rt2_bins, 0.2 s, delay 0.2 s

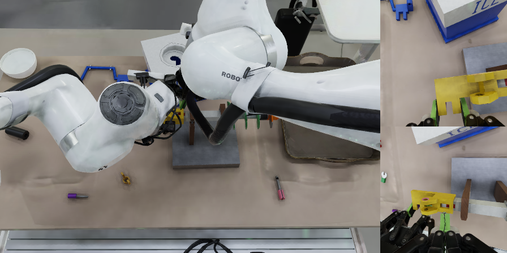R 434 -3 215, -1 26 -96, 5 -96 -26, 0. L 400 83 131, 38 -1 -93, -1 -100 1, 33. Camera -13 -7 858, 51 -2 -86, -1 -100 2

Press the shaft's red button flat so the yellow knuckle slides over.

0 128 121 134 128 128 128 254 128 126 128 129 126 128 255
